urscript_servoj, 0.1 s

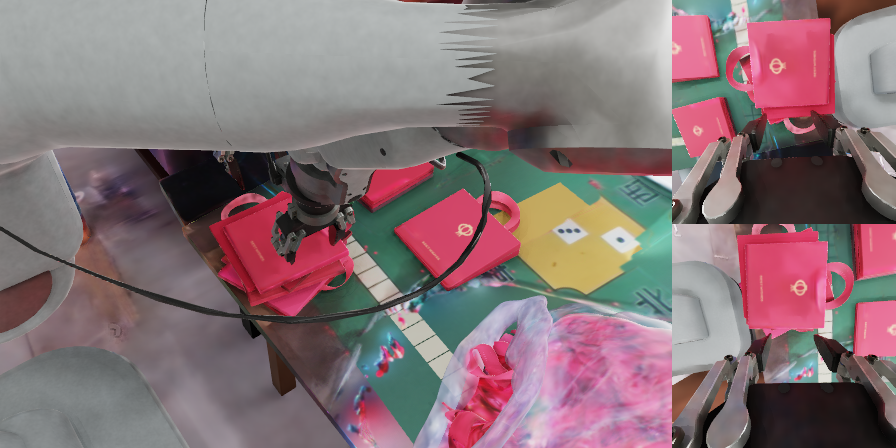R joints 38 44 -109 120 66 -34 -1, 320 -99 130, 10 24 -96, 99 -13 7, 62. L joints -34 -52 101 -113 -53 36 16, 341 67 128, 4 -23 -97, -99 11 -6, 61. Camera 20 -568 778, 40 55 -73, 81 -59 0
servoj([0.6621, 0.7740, -1.8984, 2.0994, 1.1569, -0.5998, -0.0213]) # right
rq_move(99) # right
servoj([-0.5879, -0.9108, 1.7633, -1.9802, -0.9304, 0.6274, 0.2755]) # left
rq_move(100) # left

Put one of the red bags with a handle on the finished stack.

servoj([0.6155, 0.8271, -1.9538, 2.0753, 1.1624, -0.5447, 0.0673]) # right
rq_move(101) # right
servoj([-0.5489, -0.9501, 1.8241, -1.9581, -0.9335, 0.5830, 0.1860]) # left
